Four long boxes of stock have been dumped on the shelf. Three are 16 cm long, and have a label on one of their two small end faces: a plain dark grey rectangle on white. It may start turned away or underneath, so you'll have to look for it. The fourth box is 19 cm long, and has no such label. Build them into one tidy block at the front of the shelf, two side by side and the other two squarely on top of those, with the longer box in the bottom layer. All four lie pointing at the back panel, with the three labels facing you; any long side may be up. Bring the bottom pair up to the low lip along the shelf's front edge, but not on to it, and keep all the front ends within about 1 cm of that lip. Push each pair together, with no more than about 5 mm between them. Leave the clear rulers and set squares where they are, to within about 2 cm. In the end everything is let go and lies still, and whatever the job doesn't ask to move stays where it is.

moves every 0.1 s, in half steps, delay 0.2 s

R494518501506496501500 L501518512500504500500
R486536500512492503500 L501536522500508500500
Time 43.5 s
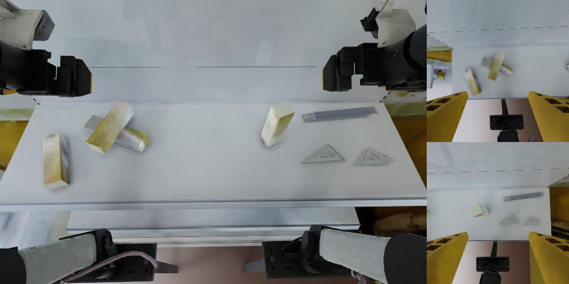C560 R567585327503589546600498497094 L426579323499587549600501500094

R475552495519486504500 L502554536500512500500
R467552490525480505500 L505564542502518500500
R466544488525480507500 L508558537500518498500
R464548488523478507500 L512562537500520498500
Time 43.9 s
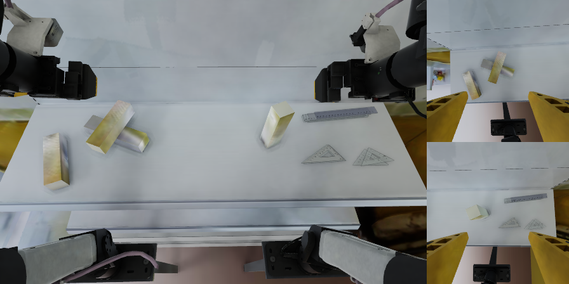C560 R567594328502586551600498499094 L425586328499587549600502498094

R463552492525476507500 L513562543502520498500
R463560492527474507500 L513570545500522496500
R463560492527474507500 L515574545500524496500
R461562492527474509500 L517574546500526496500
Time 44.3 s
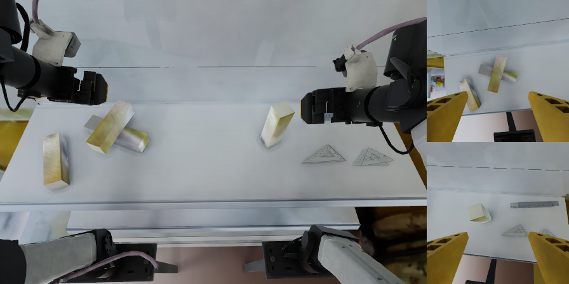C560 R562605328495578562600500508094 L425597335502587550600502491094

R461560492525474509500 L517570544502526496500
R461562492525474509500 L517570544502526498500
R461560494525474507500 L519572542502524498500
R463554494523476507500 L519568540500524496500
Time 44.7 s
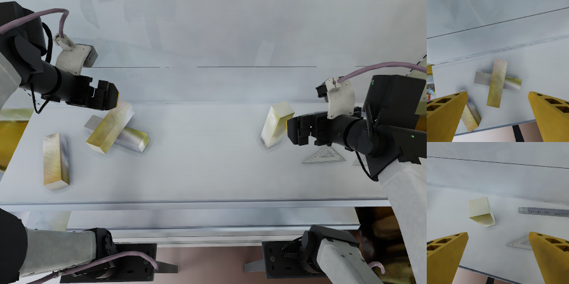C560 R558618329486568572598501519094 L425609343507587549598502482094

R471534493517482506500 L519548526500520496500
R473524497515484506500 L519540522502518496500
R478516502517486504500 L516532520504514498500
R478520502513488505500 L516534520502514496500
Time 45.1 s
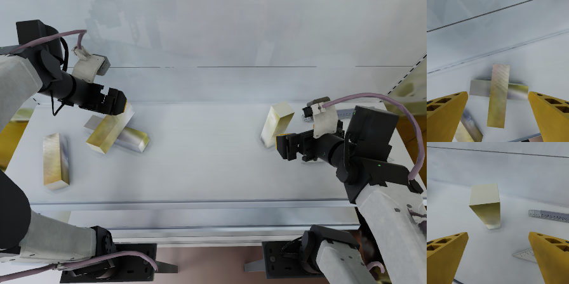C560 R553628329477560577596501528094 L425620349511587548597501475094

R478520501508488503500 L516534514500512496500
R482518502506490503500 L516528514502512496500
R484512500504490504500 L517520510502512498500
R482510500504490504500 L517516508502510498500
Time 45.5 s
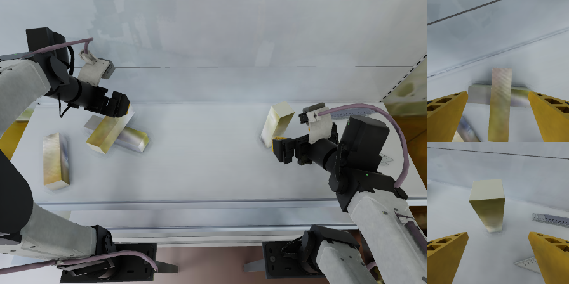C560 R552632330474555580595500531094 L425625352513587548596501471094

R482506504504492502500 L517516508502510496500
R483508506504492502500 L515518508502508496500
R483508506502492502500 L515522508500508496500
R484508504502494502500 L513518507500508496500
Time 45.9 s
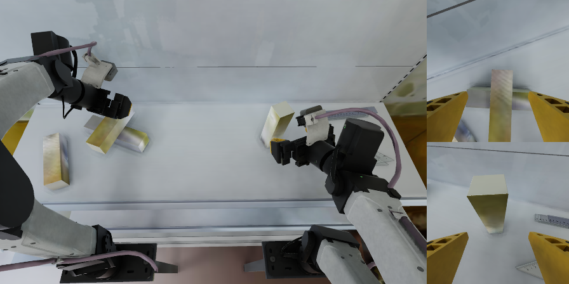C560 R551634331473553580595499532094 L425628353514587548595502470094

R486504500502494502500 L515512504502508496500
R488500499 L515506504502508498500
R490498499 L515502504502508498500
R490496501 L513500505502506498500
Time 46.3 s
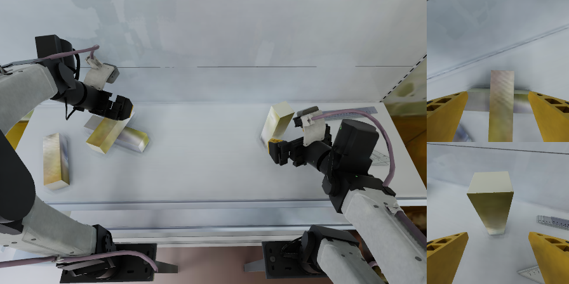C560 R550635332472552580594499534094 L425630354514587547595501469094

R490496501 L513500505502506498500
R490496501 L513502505502506498500
R490496501 L513502505502506498500
R492496499 L513500505502506498500
R494496499 L513500505502506498500
R494498499 L513500505502506498500
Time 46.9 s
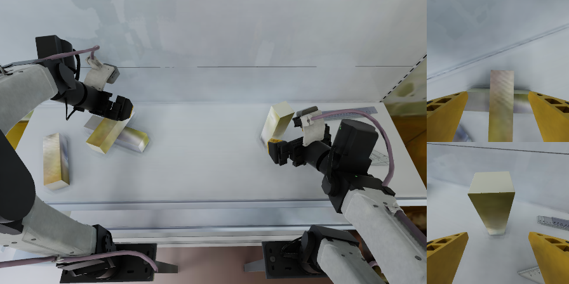C560 R550635332471552580594499534094 L425630354514587547595501469094

R494498499 L513500505502506498500
R494498499 L513500505502506498500
R494498499 L511502505502506498500
R494498499 L508500503
R494498499 L504500502
R494498499 L504500502
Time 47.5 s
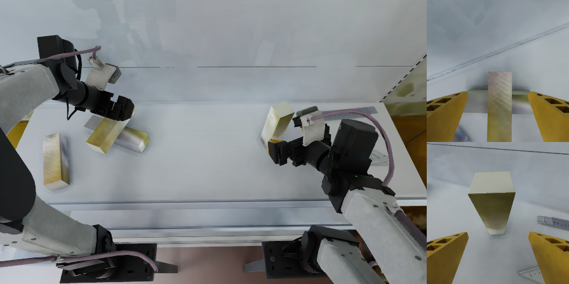C560 R550635332471552580594499534094 L426630354516587547594501467094

R496498500
R496498500
R498496500
R498498500
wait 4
L500528500
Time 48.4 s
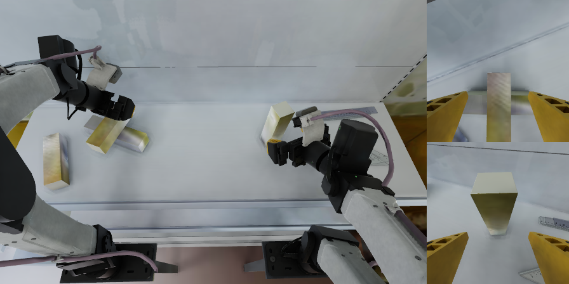C560 R549635332470552580594500535094 L427630354516586548594501466094

L500554498
L501568492
L503566490
L502546496498500498500
L500532498
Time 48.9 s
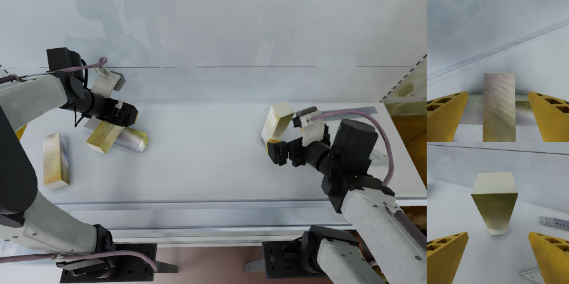C560 R549635332470552580594500535094 L427638355517586548594501466094

L500516498500500498495
L500506498500500500495
L498500498500500500492
L498498500500500500492
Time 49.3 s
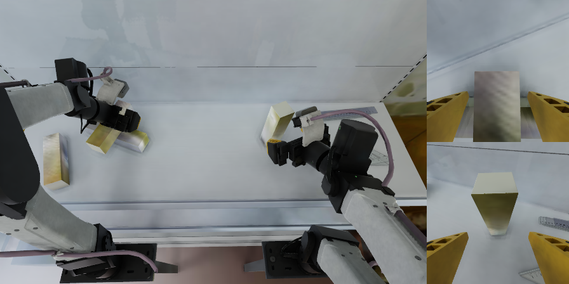C560 R549635332470552580594500535094 L427644354517586548594500466091

L498498500500500500492
L496498500500500500492
L496498500500500500492
L496498500500500500492
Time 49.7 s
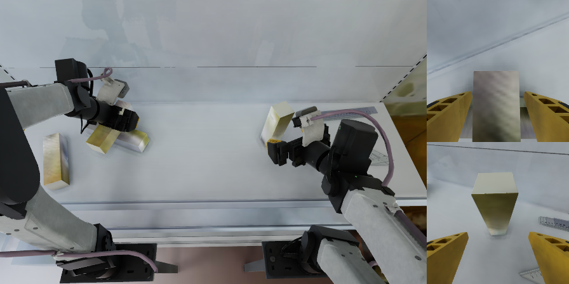C560 R549635332470552580594500535094 L427644354518586548594500465079

L496498500500498500492
L496498500500498500492
L496498500500498500492
L496498500500498500492
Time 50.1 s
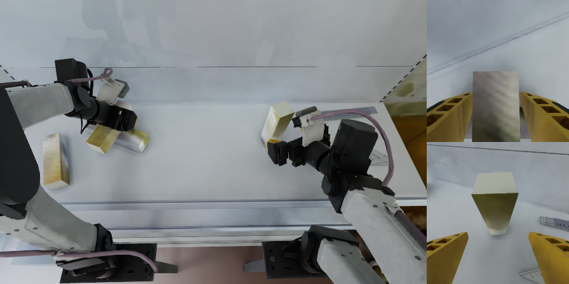C560 R549635332470552580593500535094 L428644354518586548594500465066

L496498500500498500492
L496498500500498500492
L496498500500498500492
L496498500500498500492
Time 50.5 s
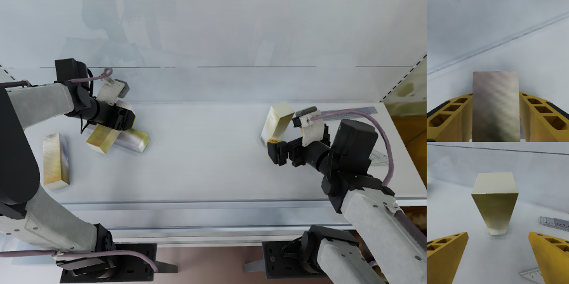C560 R549635332470552580593500535094 L428644354518586548594500465054

L496498500500498500492
L496498500500498500492
L498498500500498500492
L498498500500498500495
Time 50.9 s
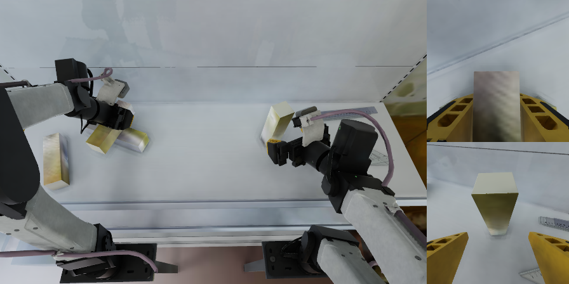C560 R549635332470552580593500535094 L428644354518586548594500465044

L498498500500500500495
L498480500500500500506
L500462500
L509438495502506500500
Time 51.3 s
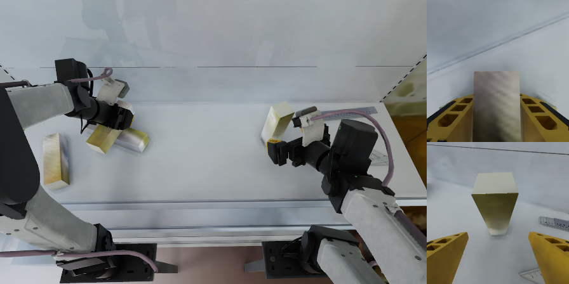C560 R549635332470552580593500535094 L428644354518586547594500465044

L516412498508512501500
L532400494514524502500
L548394497523536503500
L567412484523548503500
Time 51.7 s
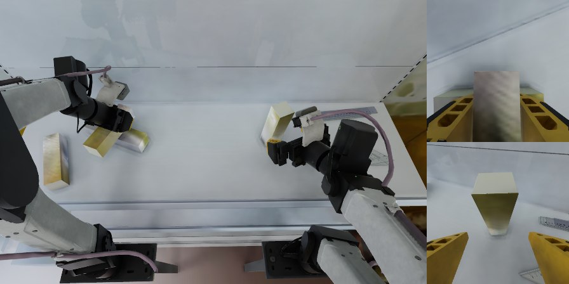C560 R549635332470552580593500535094 L429641349520590540593495463044

L576430475522556501500
L579446469520558502500
L582460460518560502500
L583478450514560500500
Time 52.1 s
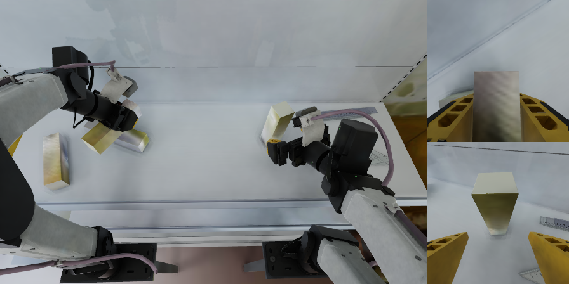C560 R549635332470552580593500535094 L438632346528588539583498444044

L582488446512560501500
L580496447514558500500
L580500447514558498500
L556494463512542499500
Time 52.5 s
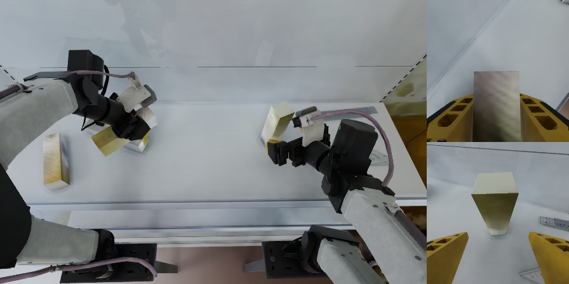C560 R549635332470552580593500535094 L451631340538587532563501423044

L554498466514542498500
L560506463514544498500
L552504466512538497500
L551510468512538497500
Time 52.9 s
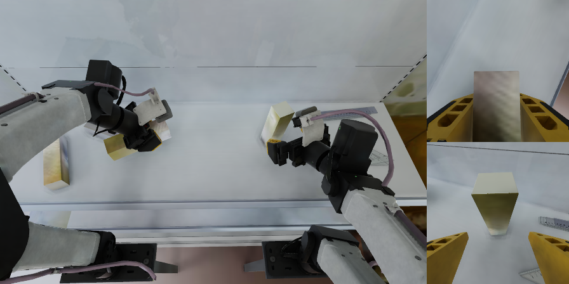C560 R549635332470552580593500535094 L461634333545586524544502410044

L549516472512536497500
L549520470510534497500
L537524476508528497500
L528526481504522498500
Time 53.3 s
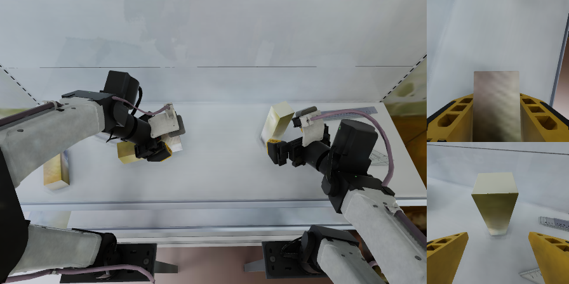C560 R549635332470552580593500535094 L469638329549585518527505404044

L524528481502518498500
L520526484502514498500
L519520486502512498500
L515516488500510496500
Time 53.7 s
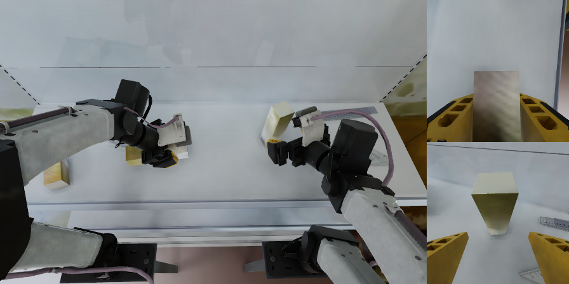C560 R549635332470552580593500535094 L472643327550585515518507402044

L513516490500508496500
L511516493502508496500
L511516493502508498500
L511512493500506498500
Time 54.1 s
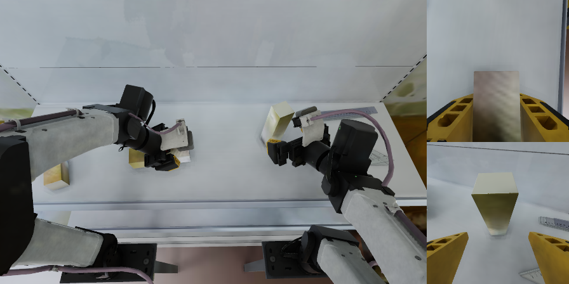C560 R549635332470552580593500535094 L474646326551585514515508401044

L509508493500506498500
L507502493
L507500493
L507500495
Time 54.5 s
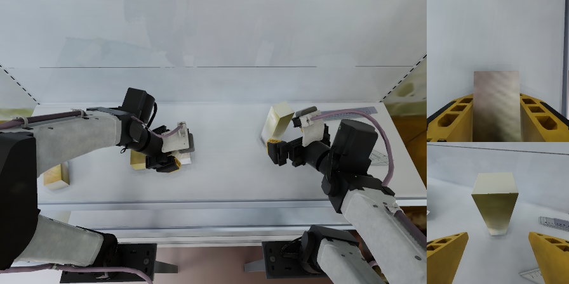C560 R549635332470552580593500535094 L474648326551585514514507401044

L507500495
L507500495
L507500495
L507498495
L507498495
L507498495
L508498497
L507498495
L506498497
L506498497
L506498497
L506498497
L506498497
L506498497
L504500498
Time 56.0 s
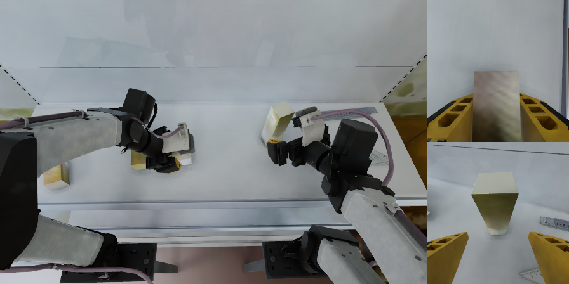C560 R549635332470552580593500535094 L474648325551585513513508401044

hold
hold
hold
hold
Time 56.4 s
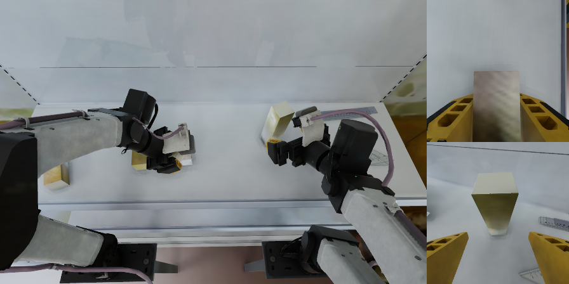C560 R549635332470552580593500535094 L475648325552585513512508401044

L500504498498500500500
L500510496496500500500
L499516494494500501500
L497518494492500501500
L497518492492500503500
L497518494492500503500
L497518494492500503500
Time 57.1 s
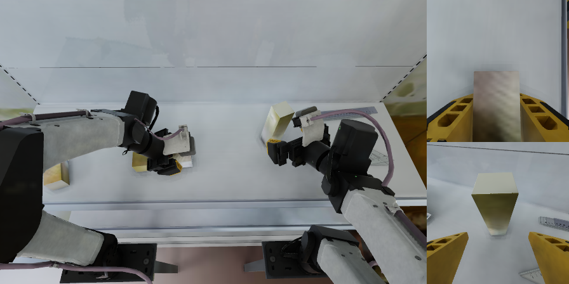C560 R549635332470552580593500535094 L475650324552585510512505401044

L497518494492500503500
L497516494492500503500
L497516494492500503500
L497516494492498503500
